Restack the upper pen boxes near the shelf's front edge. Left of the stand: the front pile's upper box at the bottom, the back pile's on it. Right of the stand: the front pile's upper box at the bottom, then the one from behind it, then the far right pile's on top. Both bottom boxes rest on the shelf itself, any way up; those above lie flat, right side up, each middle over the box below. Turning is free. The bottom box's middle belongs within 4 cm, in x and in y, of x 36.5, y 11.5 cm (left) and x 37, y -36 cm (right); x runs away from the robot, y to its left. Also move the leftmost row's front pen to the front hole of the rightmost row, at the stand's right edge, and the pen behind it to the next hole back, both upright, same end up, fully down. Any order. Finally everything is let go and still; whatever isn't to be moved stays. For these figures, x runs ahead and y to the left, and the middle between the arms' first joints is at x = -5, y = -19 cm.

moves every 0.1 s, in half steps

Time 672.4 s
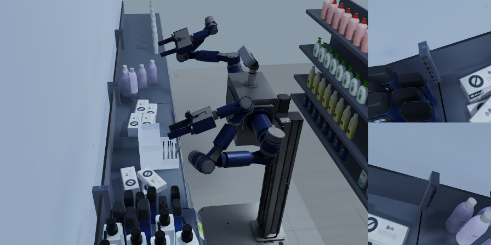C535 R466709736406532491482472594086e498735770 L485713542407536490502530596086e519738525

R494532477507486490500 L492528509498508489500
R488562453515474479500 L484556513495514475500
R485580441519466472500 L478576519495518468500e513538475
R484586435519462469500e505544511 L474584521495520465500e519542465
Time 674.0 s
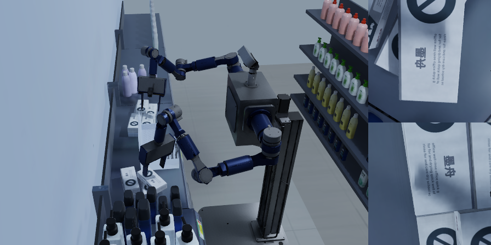C535 R452780686494596472401497510087e494752748 L465781562485598514577503563086e519757530

R495534468507484486500 L490534508497508486500
R501504488 L498504499
R501496498 L502498494
L501498496
L501498496
L502498494
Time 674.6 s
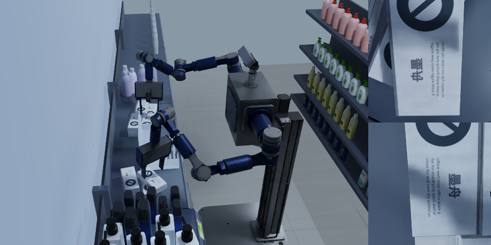C535 R452783683499597474400500505087e494750743 L464784564489598514579500561086e518756532

hold
hold
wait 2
R503508492501498506500 L497518501
R507514486500498510500 L496536502500498500500
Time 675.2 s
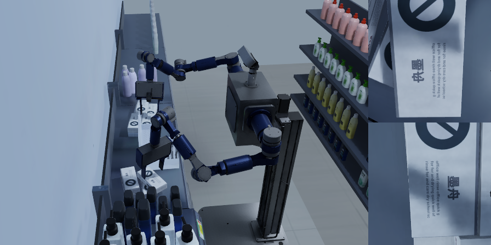C535 R452783682496596474400497504087e494751743 L464785564489598514579500561086e519757532

R513522477501498516500 L497546505
R518528471501496520500 L494550505
R516530477500496517500 L495548507
R511528484501498513500 L497544505
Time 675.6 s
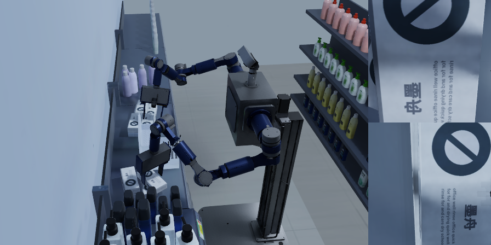C535 R456788676485595474401485502087e496758744 L463795565489598514578500562086e521763532

R504520491500498507500 L499526502498500499465
R502516497 L500506500498500499465
R500514500 L500500500500500500486
R500512500 L500500500500500500486
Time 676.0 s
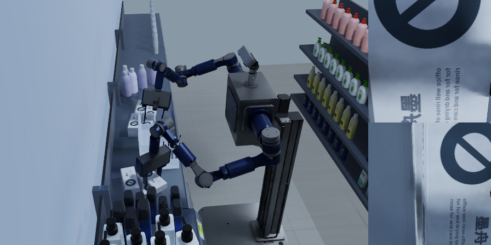C535 R456792676483595474402483502087e496762744 L463798565489599514578500562066e521765532

R500506500 L500500500500500500486
hold
L502486501
L504472501
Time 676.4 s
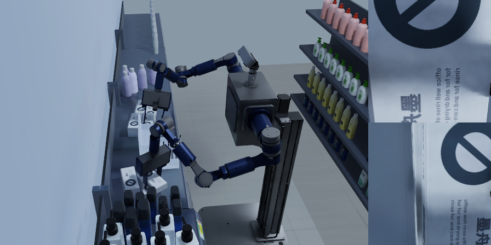C535 R456792676483595474402483502087e497762745 L463796564489599513578500562066e521764532

L504468501
L504468501
L502480501
L499494502
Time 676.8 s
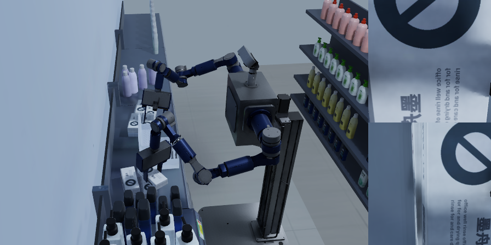C535 R456792676483595474402482502087e497762745 L463791564489599513578501562066e520761532

hold
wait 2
R510506500 L520496499500512500490
R522510500 L538492497500526500490
R530506499 L561500496500544500490
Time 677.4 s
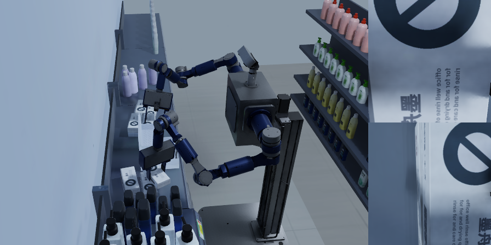C535 R458792675481594473402481501087e497763745 L469789565491599514587501550066e521762530

R534504499 L579506494501556498490
R522486500 L582520493501556498490
R500500500500500500500 L500500500500500500490
R500500500500500500500 L500500500500500500490
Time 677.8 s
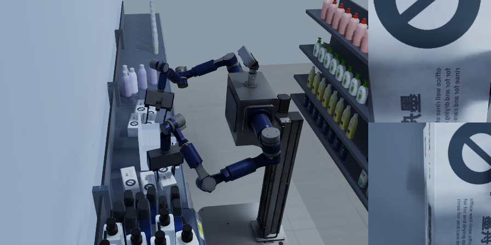C535 R460792676481595474402481502087e497763745 L479791564495598517596500529066e524766527

R516498501 L522502500501520503490
R507498500 L511506498
hold
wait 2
R493500500 L520506499498514499490
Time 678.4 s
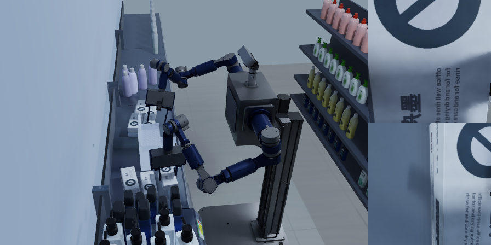C535 R461792676482595474402482502087e497763745 L481792564496598517598500521066e525768526

R486498500 L543514498499526497490
R483500500 L533544498501518498490
R484502501 L513568499500508500490
R493504500 L506558499
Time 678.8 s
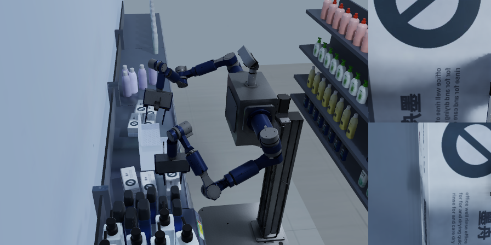C535 R458792676482595474402482502087e497763745 L487801564499598517600499510066e529774524

R498508499 L503538499
R500506500 L500518500
L500506500
hold
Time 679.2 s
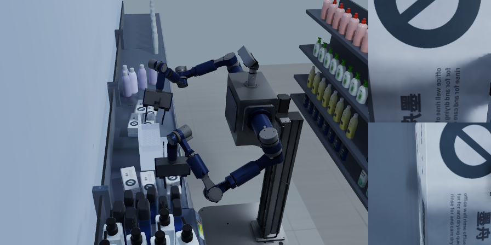C535 R457792676482595474402482502087e497763745 L487805564499598517600499510066e530777523

hold
hold
R507502500 L500500500500500500514
R514502500 L500500500500500500514
R520502499 L500500500500500500506
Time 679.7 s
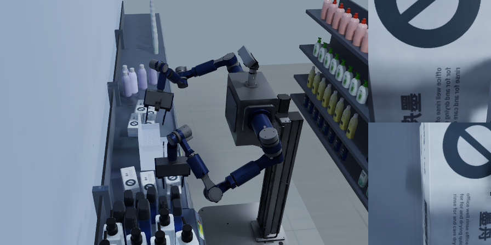C535 R459792675481595473402481502087e497764745 L487805564499598517600499510079e530777523

R520502499
R512492501
R504482501
R500474500 L501474496
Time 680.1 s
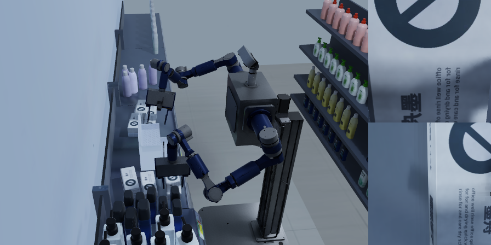C535 R461791676482595474402482502087e497763745 L487804564499599517600499510079e530776523

R497468501 L501448491
R482472505500500490500 L479428488500498500500
R468476507500500483500 L457418488501496503500
R467484509501500481500 L426440495499492504500
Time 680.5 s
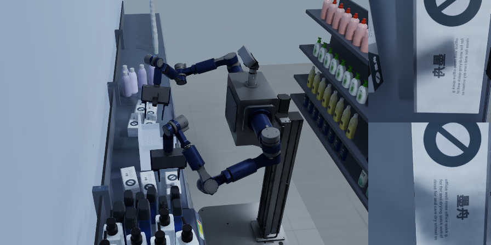C535 R457786677490596474400491502087e495756742 L480790561497598517599500513079e524765525

R468488507500500483500 L401468500499490504500
R475492505500502486500 L394476502498490506500
R482494505500500490500 L393478504498488506500
R491496503 L393476504499488504505
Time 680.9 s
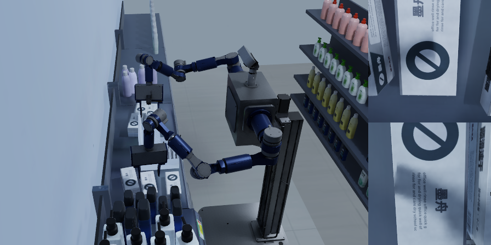C535 R452784679500597474400500502087e494749739 L457785561493598516598503521081e517750534

L394476502499490504505
L408478503499490504500
L428482506499492504500
L459486506
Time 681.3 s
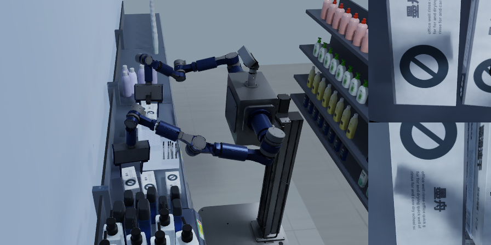C535 R452784679500597474400500502087e494749739 L439782561489598515596507526084e513733551

L488492504e502468540
hold
hold
hold
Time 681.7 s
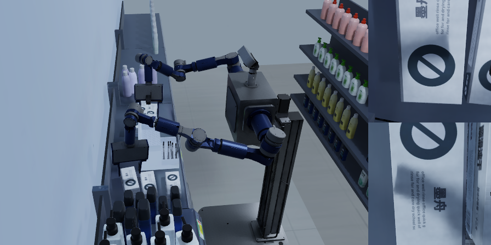C535 R452784679500597474400500502087e494749739 L439781561489598514596507527084e513729555

hold
hold
R501518503501498498490 L500520507
R498538506500496500490 L499540516
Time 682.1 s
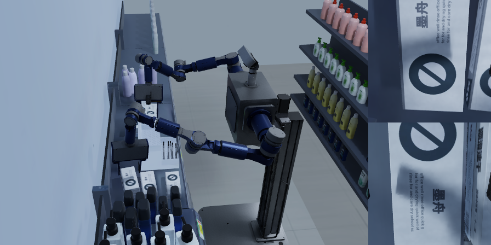C535 R452786678500596474400500500080e494750739 L438783563488598515596508526084e513732553

R500544500 L497552515e499544484
R500542493 L496556509
R500540490 L497552508
R501540491 L497550505
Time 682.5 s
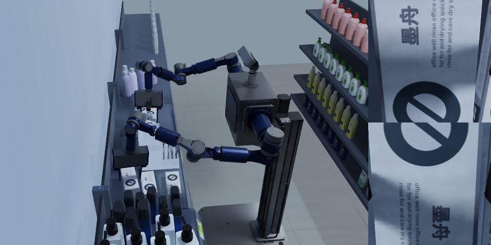C535 R452795677500596474400500500079e495756740 L437794565488598515596507526084e513741550

R502522494501500498474 L498528503500500500467
R501506498501500498474 L499508502500500500467
R500500500500500500487 L500500500500500500485
R500500500500500500487 L500500500500500500485
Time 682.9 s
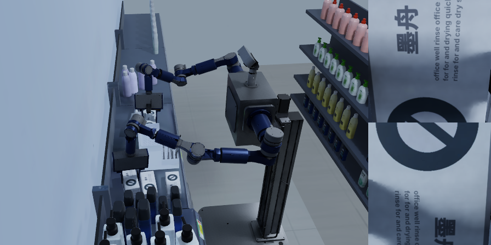C535 R452797677501597474400501500066e495757740 L437797566489598515596507526067e513743550

R500500500500500500487 L500500500500500500485
R503486499 L502486501
R504472498 L504472501
R504468498 L504468501
R504468498 L504468501
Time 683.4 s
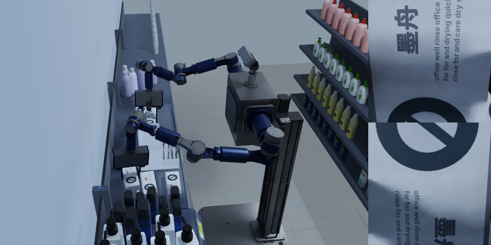C535 R453792677500597475400500500066e495755739 L438792565488598514596508526067e513740550

R503480499 L503480499
R501494498 L500494500e500490507
Le499494509
hold
